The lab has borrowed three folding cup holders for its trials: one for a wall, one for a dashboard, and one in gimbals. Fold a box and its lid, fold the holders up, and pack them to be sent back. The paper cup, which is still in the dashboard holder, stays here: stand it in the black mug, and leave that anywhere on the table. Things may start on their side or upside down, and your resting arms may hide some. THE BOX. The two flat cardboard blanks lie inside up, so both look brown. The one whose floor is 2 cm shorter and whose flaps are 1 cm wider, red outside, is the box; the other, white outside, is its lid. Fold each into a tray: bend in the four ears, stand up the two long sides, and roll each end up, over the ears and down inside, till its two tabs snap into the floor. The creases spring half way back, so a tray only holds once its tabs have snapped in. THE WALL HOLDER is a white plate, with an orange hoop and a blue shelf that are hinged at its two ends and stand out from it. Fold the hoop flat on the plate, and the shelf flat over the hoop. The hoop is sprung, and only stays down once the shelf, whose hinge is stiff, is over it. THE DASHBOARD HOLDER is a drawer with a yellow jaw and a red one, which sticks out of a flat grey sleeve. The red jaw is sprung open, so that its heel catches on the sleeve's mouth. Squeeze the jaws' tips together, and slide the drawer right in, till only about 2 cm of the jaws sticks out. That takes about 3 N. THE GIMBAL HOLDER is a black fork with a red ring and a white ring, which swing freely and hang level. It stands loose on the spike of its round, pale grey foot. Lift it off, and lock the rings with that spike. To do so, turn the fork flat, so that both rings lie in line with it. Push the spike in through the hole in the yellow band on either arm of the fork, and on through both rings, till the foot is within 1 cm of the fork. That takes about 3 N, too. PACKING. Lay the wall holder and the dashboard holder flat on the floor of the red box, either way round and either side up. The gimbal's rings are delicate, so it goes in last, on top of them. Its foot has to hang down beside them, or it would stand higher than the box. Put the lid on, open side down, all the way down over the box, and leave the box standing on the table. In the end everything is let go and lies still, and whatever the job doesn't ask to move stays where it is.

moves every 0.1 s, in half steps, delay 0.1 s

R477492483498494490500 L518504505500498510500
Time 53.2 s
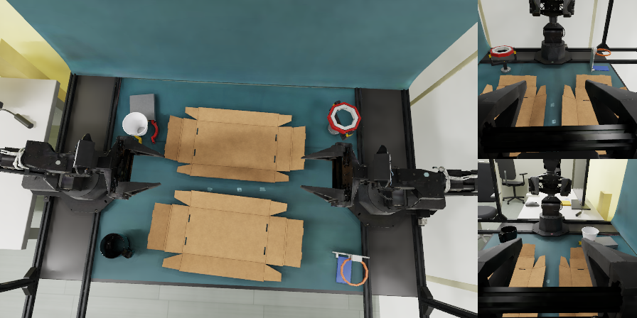C576 R538681287400495507507497600064 L452686290600502494494498400064

R452486464497486482500 L535508510501496522500
R442476455497484480500 L543506514499494526500
R435476449497482478500 L547508516499494526500
R433478445497484476500 L549512514499494528500
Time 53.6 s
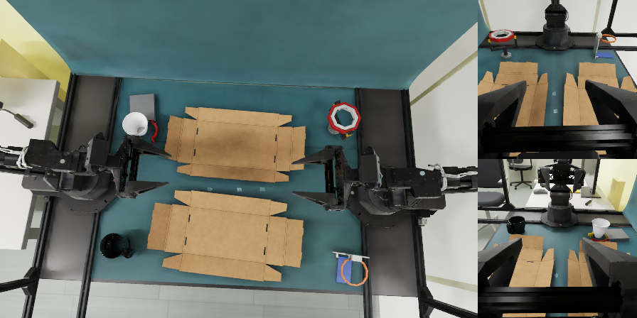C576 R531681283400507501501498600064 L457689291599515496496497400064

R439482449497486478500 L543510512499496526500
R439488449499488476494 L541514510499498526500
R437492445501488474494 L540516508497498528500
R443492447499490478500 L536516508497500524500
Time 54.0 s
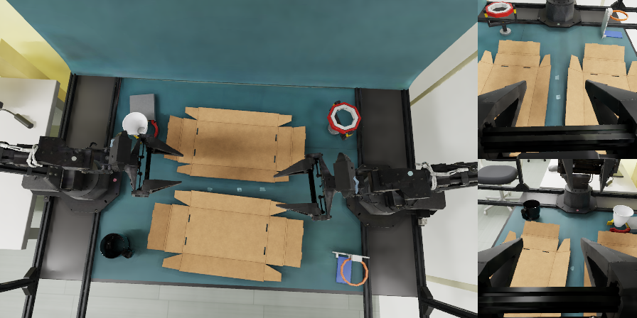C576 R520681275403523493493500600060 L464694293594533498499497400064

R445498447503492478500 L534518506495500524495
R443504445505494476500 L534522504493500526495
R447504447507494478500 L532520502493502524500
R451508444507496478495 L530522501495502524500
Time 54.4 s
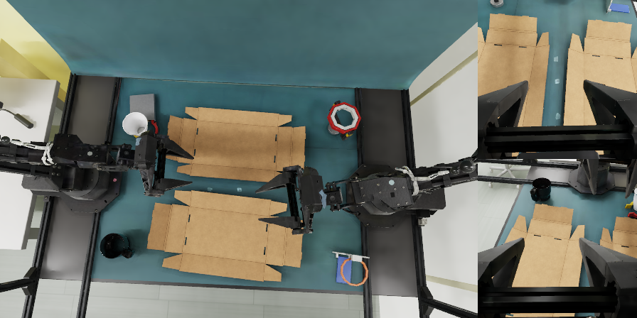C576 R510685266409541490490501599059 L470700293586550496498494400060

R451514444507498478495 L528524501493502524500
R455514446507498480500 L526522499493504522500
R457516446509500480500 L524522499493504522500
R459520444511502479500 L524526497491506522500
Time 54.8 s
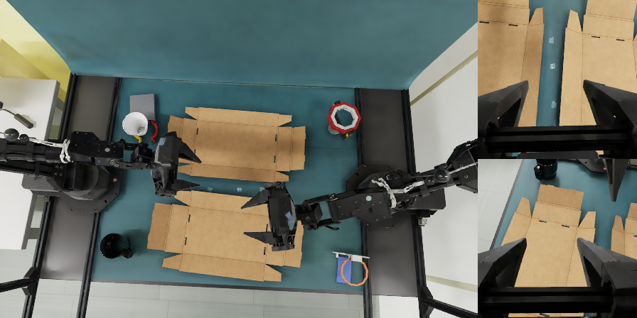C576 R502691258418556492490499599054 L474707292576564491497490401060

R463520444511502481500 L522524495493506520500
R467524444513502483495 L520524495491506520495
R467528444513504483495 L520526493491508520495
R471526447513506485500 L518524495489508521500
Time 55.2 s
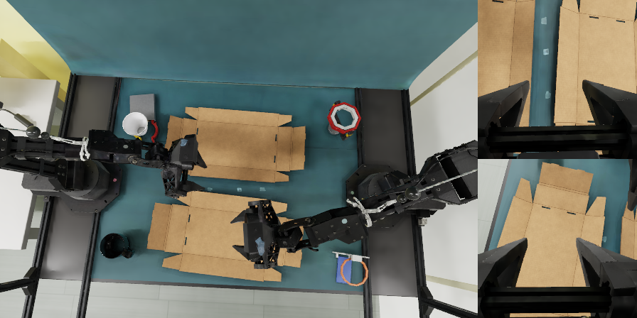C576 R496701250428569499492492599051 L477715290565575485495484401057

R475528447515508485500 L518526493489508521500
R477532447517508487500 L516524491487508521500
R479528449517508489500 L514522491487508519500
R485530449520510491495 L513522489487508519500
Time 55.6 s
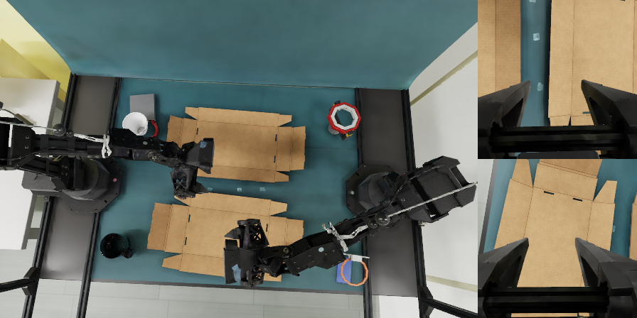C576 R492712242438578511496483598050 L478722288551583476492476403055

R489532446520510493495 L513524489485508519500
R491526448520510495500 L511520489487510517500
R494526450522510497500 L511520489485510517500
R498526452522512499500 L511520487483510517500
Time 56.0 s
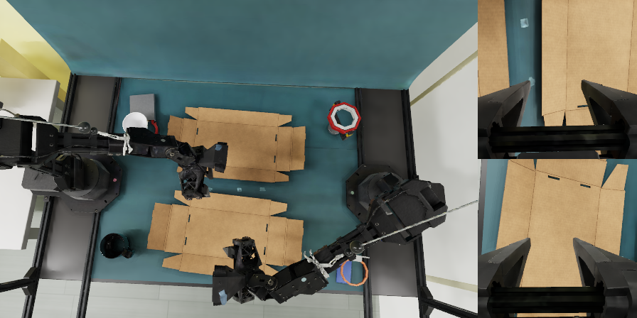C576 R490723235447580526501470595045 L479730286537587466491467406055

R500520454520510501500 L511516489485508515500
R498502466512506503500 L510504496488504507500
R499494470508504506495 L508498496490504502495
R499490474508506508495 L510498496490504502495
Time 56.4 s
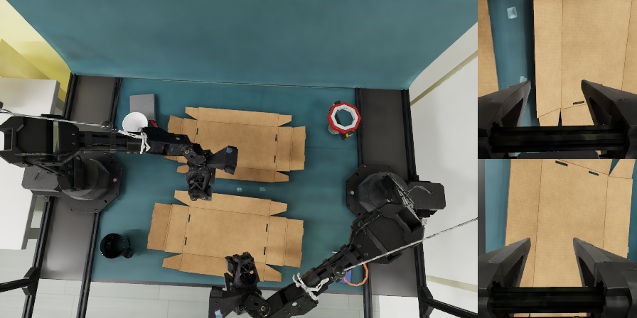C576 R491732229452579539504458591044 L480735284526587458491459409054

R501490474508506508500 L510496498490504502500
R501484474506504508500 L510492498492504502500
R499480474504502508500 L508490500494502500500
R497478478504502510500 L508490500494502500500
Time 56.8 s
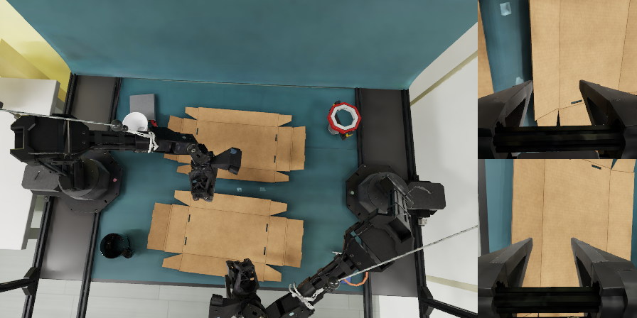C576 R491737226454576545507452588041 L480738283520586453491454412051

R497476480504502510500 L508490500494504498500
R499476480502502508500 L508488500494502498500
R499476480502502508500 L508486500494502498500
R497472480500502508500 L508484500
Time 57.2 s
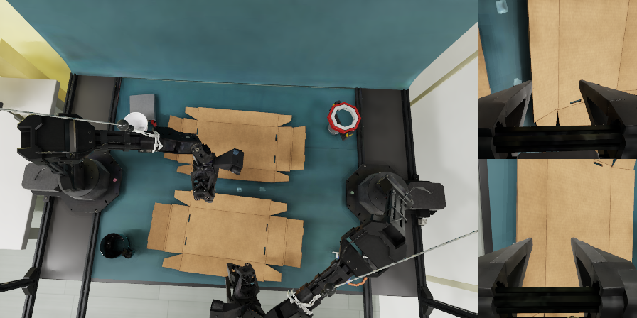C576 R492739225455574550508448585041 L480740282517585450491451413051

R495468484498500508500 L510482502
R495464486497500510500 L508482502
R495462488497500510500 L508480504
R495462486496498508500 L508480504500500494500
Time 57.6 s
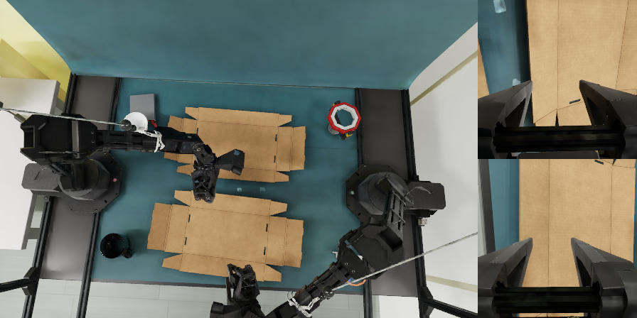C576 R492740224455574551509447584041 L480740282516585449491450414051

R495462486496498508500 L508480504500500494500
R495462488496498508500 L508480504500500494500
R495462488496498508500 L508480504
R495464488496498508500 L508480504500500494500
R495462488496498508500 L508480504500500494500
R495464488496498508500 L508480504500500494500
R495462488496500508500 L508480502
R495462488496500508500 L508480504
R495464488496498508500 L506482504
R495464488496498508500 L506484504
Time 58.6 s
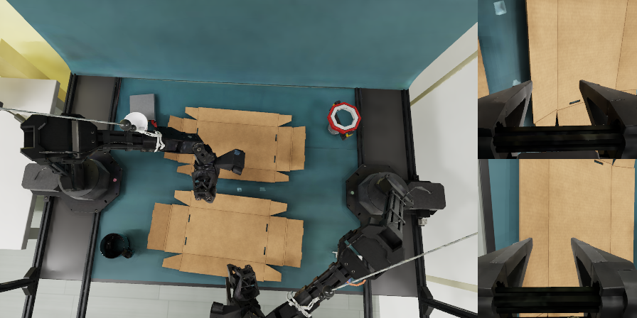C576 R492740224455573551510447584041 L481740282516585449491450414051

R495462488496498508500 L504484502
R498462490496498508500 L506484502
R497462488496498508500 L506484502
R498464490496500508500 L506482502
R498464490496498508500 L504484502
R498462490496498508500 L504484502
R498464490496500508500 L506484502
R498464490496500508500 L504484502
R498462490496500508500 L506484502
R498462490496498508500 L504484502
R498464490496498508500 L504484502
R498464490496498508500 L504484502
R498464492498500508500 L504484502
R500464490498500506500 L504484502
R498462490496500508500 L506484502
R498464490496498508500 L506486502
R497464488496498508500 L504490500
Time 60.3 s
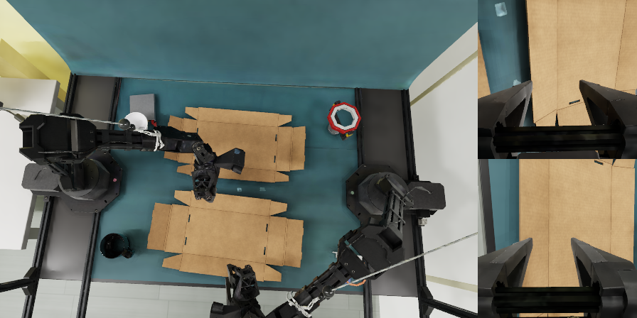C576 R492740224455573551510447584041 L481739282517584449490450414051

R497462488496498508500 L502494500
R498462490496498508500 L502494500
R498462490496498508500 L502494500
R498464490496500508500 L500494500
R498464490498500508500 L500494500
R498462490496500508500 L500494500
R498464490496498508500 L500496500
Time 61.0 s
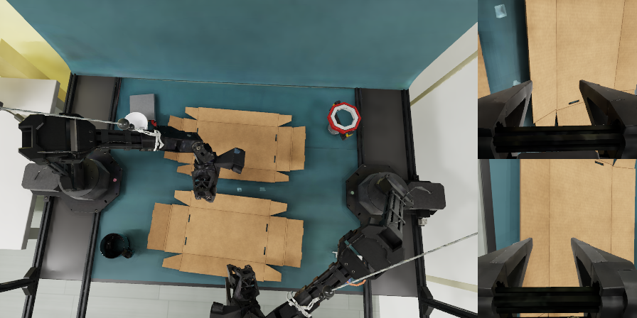C576 R492740224455573551510447584041 L481738282517584449490450414051

R498464490496498508500 L500496500
R498462490496500508500 L500496500
R498462490496500508500 L502496500
R498464490496500508500
R498464490496498508500
R498464490496498508500
R498462490496500508500
R500464492498500506500
R500464490496500506500
R497464488496498508500
R497464488496498508500
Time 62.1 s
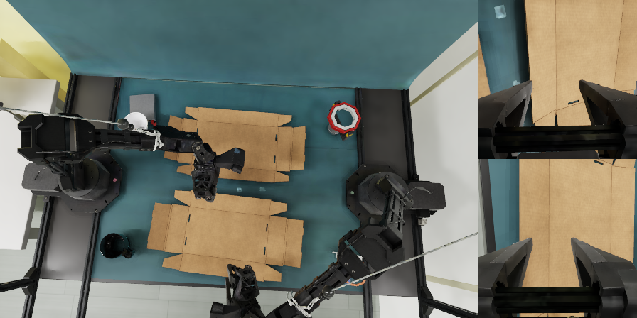C576 R492740224455573551510447584041 L481738282518584449490450414051

R498464490496498508500
R498464490496498508500
R498462490496498508500
R498462490496500508500
R500462492498500508500
R472476491498498506500 L500524500
R443490491496498508500 L502550500
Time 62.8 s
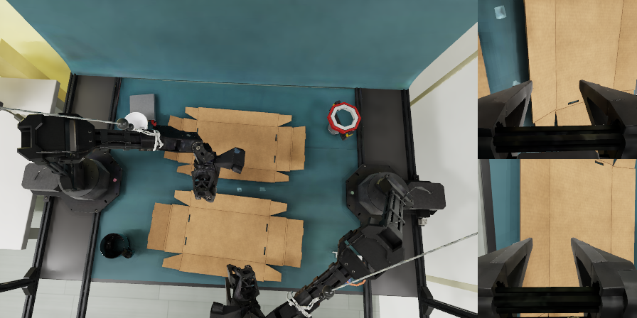C576 R491740224455573551509447585041 L482738282518584449489450414051

R436494493496500508500 L498562498
R426496502496502508500 L492576496498500506500
R422496504496500508500 L492582494498500506500
R430492501496500508500 L490576495500500506500
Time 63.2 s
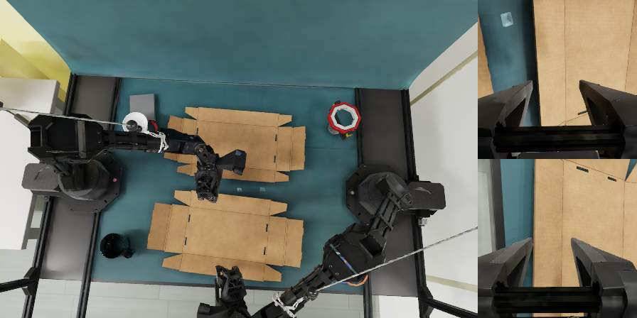C576 R482747223454573550508447584041 L483745282520584449488451414051

R454496498494502508500 L487552489500500506494
R476504497494502508500 L485534479498502506494
R490512495496500508500 L483524473498502506490
R490512495496500508500 L482522467500502506493
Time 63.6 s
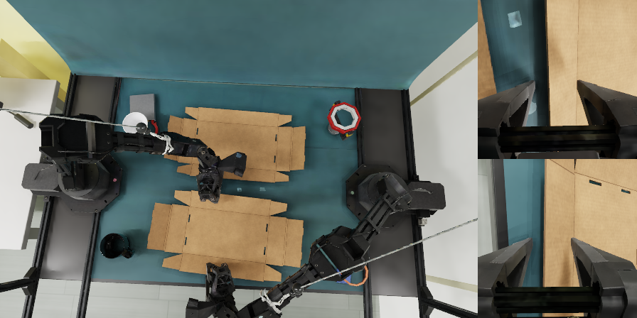C576 R475753224455573550509447585040 L484751282521584449489451414044

R496506502496500506494 L483514475500502506486
R501504512498500502494 L483506485500502506489
R503504522498502500492 L486500495498502506484
R505502530498504500494 L488492497500502504489
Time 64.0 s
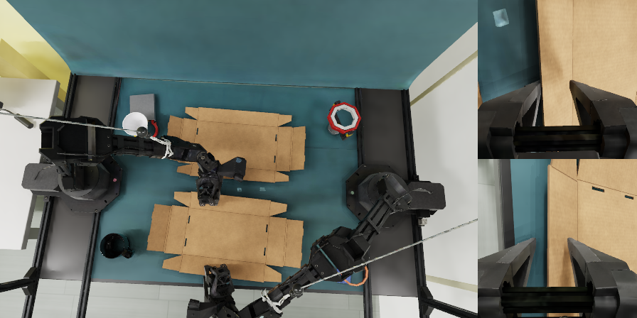C576 R474754223450572548509449585032 L483752279519584449489451414027

R505496530500504498492 L490490495500500504490
R503490530500506498495 L492488490500500502495
R501482530500506498493 L493490488500502502493
R499476530500506498495 L493492486500502502495
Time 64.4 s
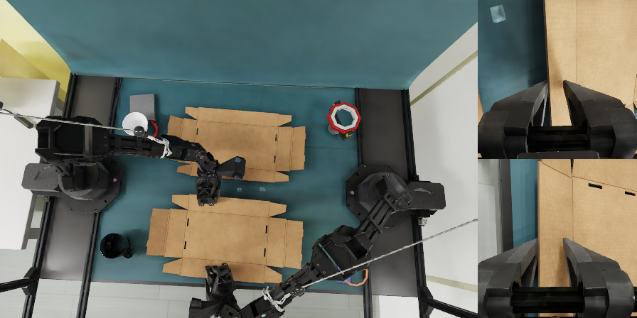C576 R475755223450572548508449586022 L482750279519584449490450414014

R498472532500506500493 L493490482
R498468532500508500495 L493488476
R496464534498508502491 L493492476
R494460536498508502492 L493498478
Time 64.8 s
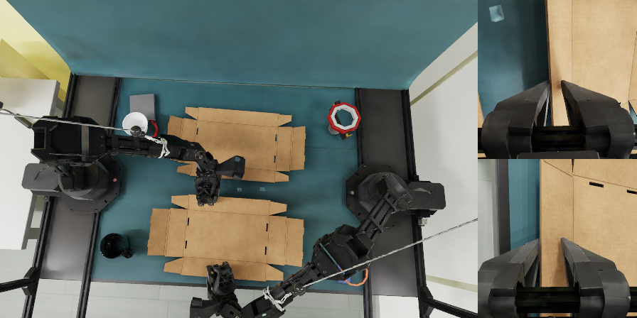C576 R476755224451573548507448585018 L482748278519584449490450414011

R492458534498508504482 L493502484
R492460534498508504483 L493502484
R491464530496508504486 L493502484
R491472526496508502489 L493502484
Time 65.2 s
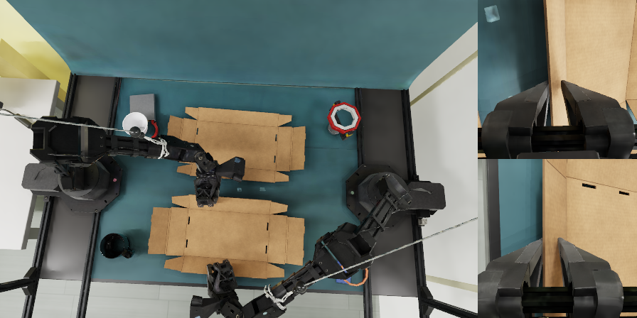C576 R476752226451572549507447585011 L482747278519584449490450414011

R491474524496508502491 L493502486
R491480522496508502491 L493502486
R493480526480508505492 L493502484
R493480530462508506492 L493502486
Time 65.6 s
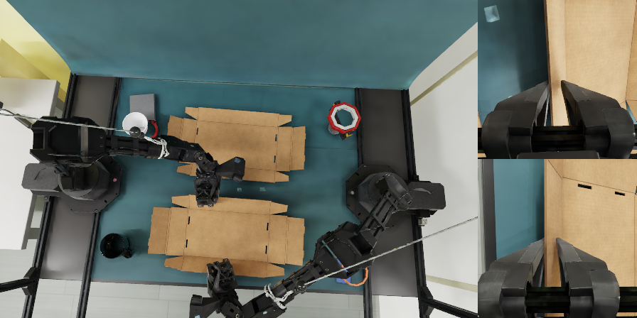C576 R476752227451572548507448585008 L482747278519584449490450414011

R492480534452508508493 L493502486
R494484536450508508493 L493502486
R494490536452510506493 L493500482500502502512
R496496534454508504494 L493498476500502502512
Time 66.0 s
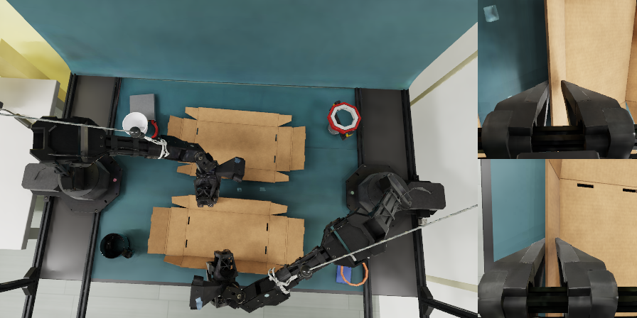C576 R476750229449580532508467594006 L482747278519584449490450414011

R499502530456508504500 L493496474500502502520
R503504528458506504500 L493496476500502502514
R503506524474506501500 L489500487500504500515
R503506520488506501498 L488504497500504500508
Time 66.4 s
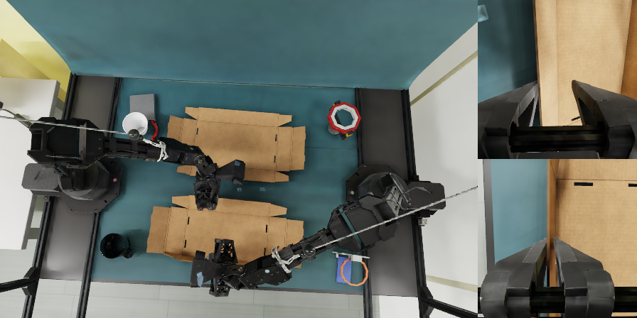C576 R475749232446583509510495599003 L482746275518584449490450414036

R503504518496504498498 L484510503
R503506516 L482512507500502502508
R503506516 L483514513500500504508
R505506516 L483512515500500504505
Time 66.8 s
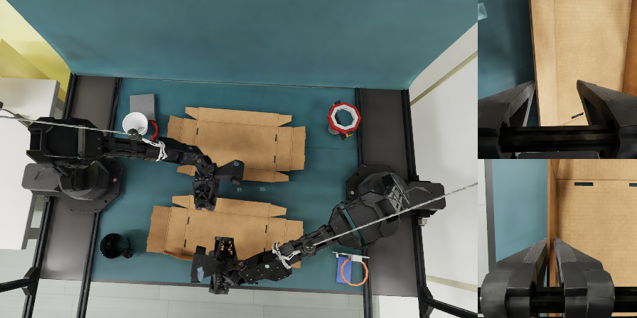C576 R475749232445583507510499599003 L481747276518584449488450414047

R505506516 L485510511
R503506516 L486510505
R503506516 L488510501
R505506516 L488510501
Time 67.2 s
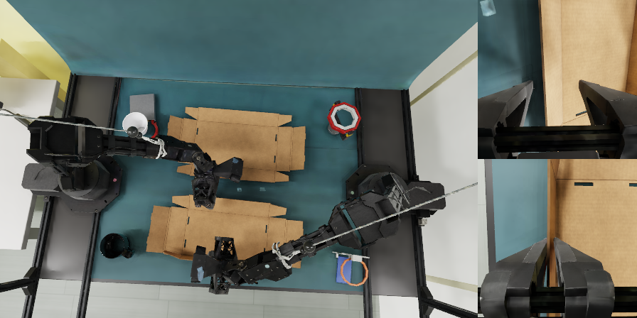C576 R475749232445583506510499599003 L480747277518584449489450414050

R505504516 L490508500
R503506516 L490508500
R503506516 L490508500
R503506516 L488510499
R505504516 L490508500
R505504516 L492506500
R503506516 L492506500
R503506516 L492506500
R505506516 L492508500
R503504516 L492506498
R503506516 L494504498
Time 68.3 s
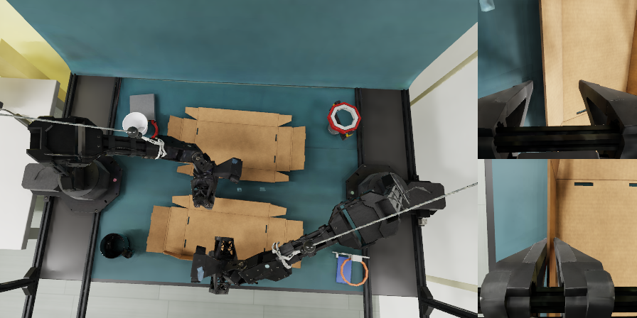C576 R475749232445583506510499599003 L479748277517584449489450414050

R503506516 L498502500
R505504518
R503504516
R503510516 L470502499
R505514516 L440502499
R505514516 L446500501
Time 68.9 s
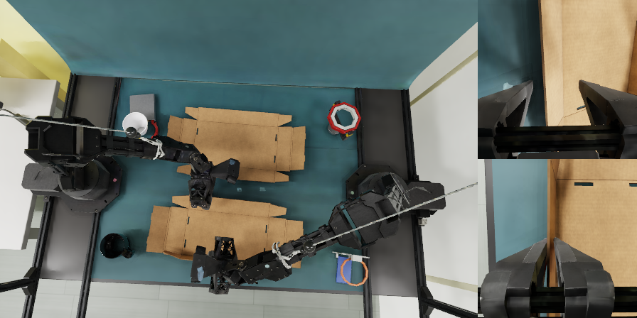C576 R475749232445583506510499599003 L476749277516584449489450414050

R503516516 L444502499
R505520516500506498498 L434504499
R507520516500506496498 L444504499
R507522518500506496498 L440504499498496500495
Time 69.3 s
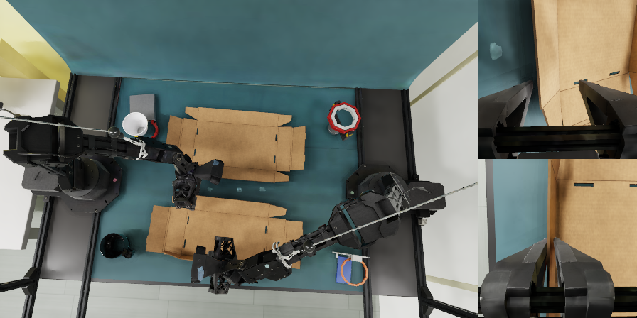C576 R475749232444583506510499599003 L465749277517584449488450414050

R507522518500504494498 L430506497498498500495
R507520516500504496498 L444506497
R509522516502504494498 L471492487
R509520516502506494498 L493478476
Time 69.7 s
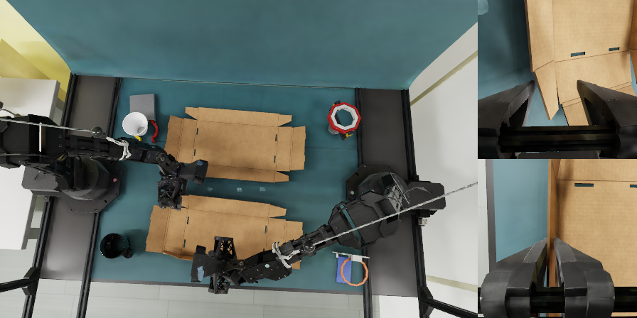C576 R474749232444583506510500599003 L455749277518584449488450414046

R509520516500506494498 L498468468
R509520516500506494498 L502466462
R507520516500504496498 L504464460
R507520516500504496498 L508462460
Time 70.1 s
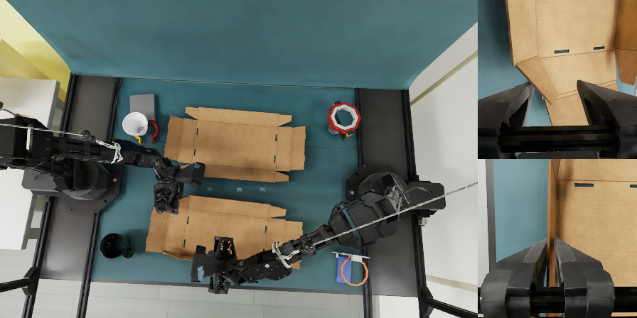C576 R474749232444583506510500599003 L454743272518584449490450414046

R509520518502506494498 L500468464510500494500
R509520518502506494498 L490476468519496487500
R509520516500506494498 L481482473525496483500
R509520516500506494498 L475486475527496483500
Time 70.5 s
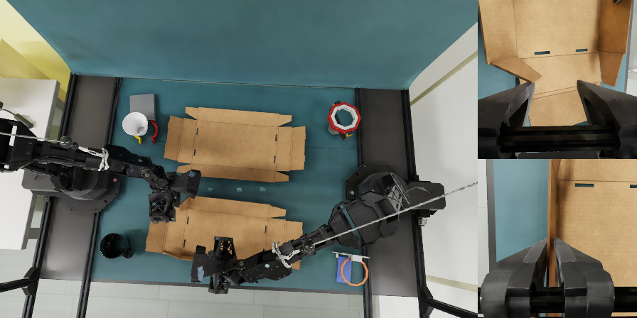C576 R474749232444582506510500600003 L453737267523586455490456411046

R509520518502506494498 L475490477527496485505
R509520518502506494498 L477490477529496483505
R509520516500506494498 L486502457527498485500
R509520516500506494498 L495514434527502485500
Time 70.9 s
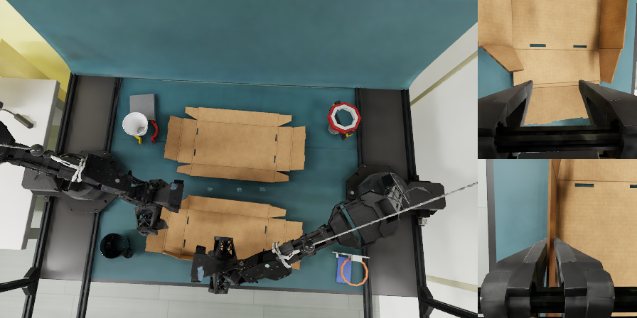C576 R474749232444582506510500600003 L448734263534590471492472404050

R509520518502506494498 L501518440521506489500
R509520518502506494498 L507516436521508487500
R509520516500506494498 L513516429523504485500
R509520516500506494498 L509512435519508487500
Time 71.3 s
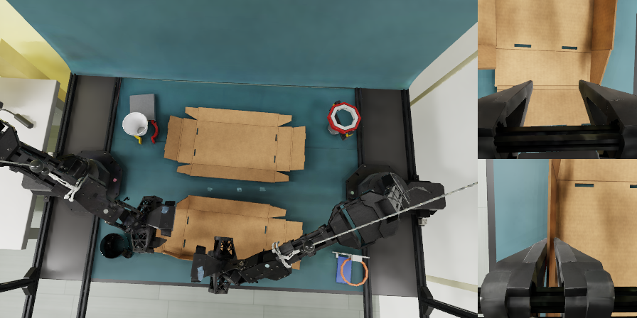C576 R474749232444582506510500600003 L447737253540590484493485401050

R509520518502506494498 L509512429521510487500
R509520516502506494498 L512514427523502487500
R509520516500506494498 L507514434519504489500
R509520516500506494498 L506538462512506491500
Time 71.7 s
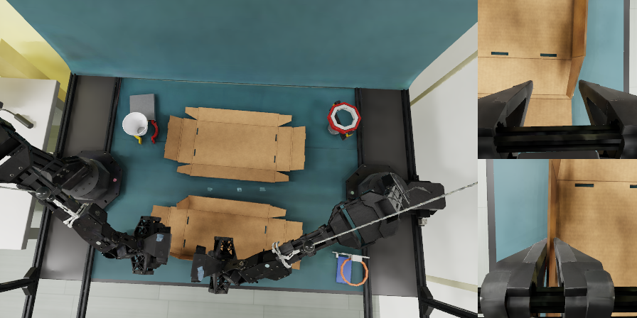C576 R474749232444582506510500600003 L448739242546589494492497400050

R509520518502506494498 L511564487506504496500
R509520518502506494498 L508562498
R509520516500506494498 L509542530
R509520516500506494498 L515524561
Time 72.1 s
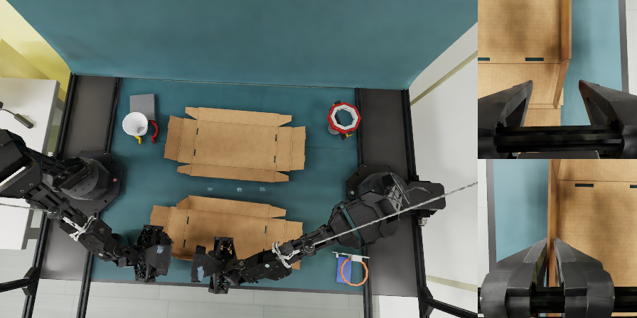C576 R474749232444582506510500600003 L449745239548587495490500401050

R509520518502506494498 L515516555
R509520518502506494498 L514508543
R509520516500506494498 L514506535
R509520516500506494498 L520506539
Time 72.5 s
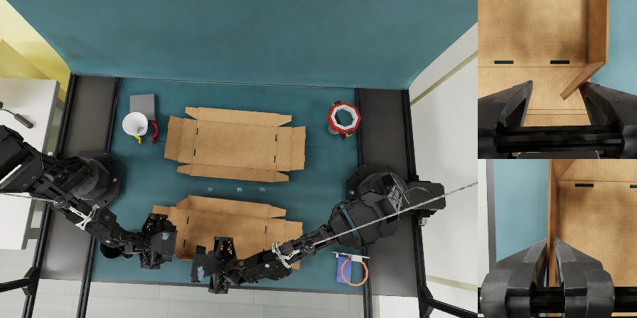C576 R474749232444582506510500600003 L451748248548587496489501401050

R509520518502506494498 L522506541
R509520518502506494498 L491492526500498500495
R509520516500506494498 L462480508500498500495
R509520516500506494498 L444472495500500500492
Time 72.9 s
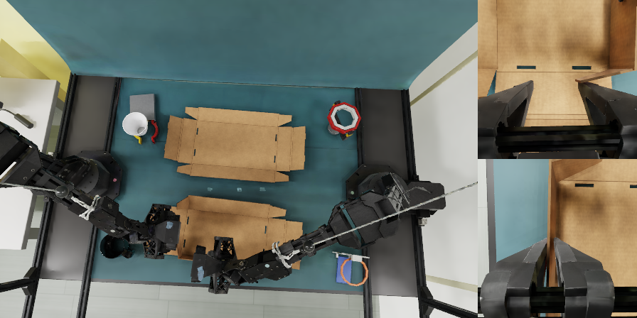C576 R474749232444582506510500600003 L453747254549587496490501400049

R509520518502506494498 L435472489500502502494
R509520518502506494498 L439484515500502502492
R509520516500506494498 L442498543502500504494
R509520516500506494498 L445506561
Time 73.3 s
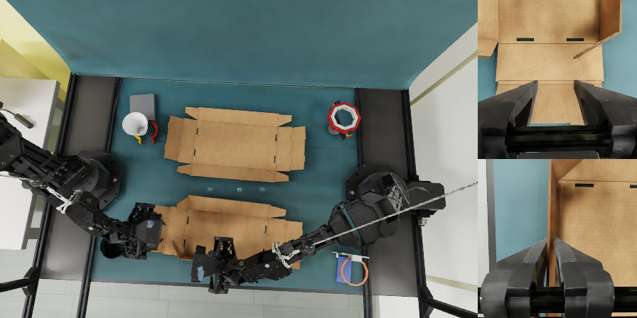C576 R474749232444582506510500600003 L443741254549587495489500401039

R509520518502506494498 L464508542
R509520518502506494498 L466508542502500502495
R509520516500506494498 L464510544502500504495
R509520516500506494498 L464510546
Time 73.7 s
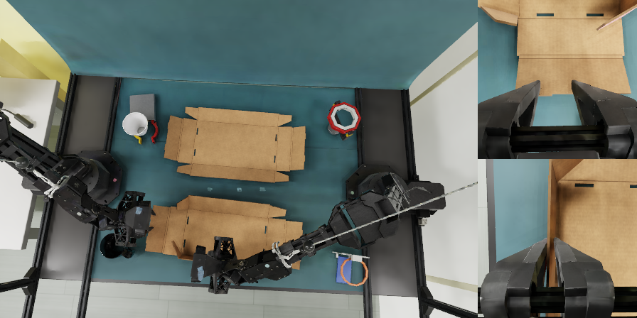C576 R474749232444582506510500600003 L434741263548587495489500401032

R509520518502506494498 L470510540
R509520518502506494498 L474510533
R509520516500506494498 L483510521
R509520516500506494498 L493518510
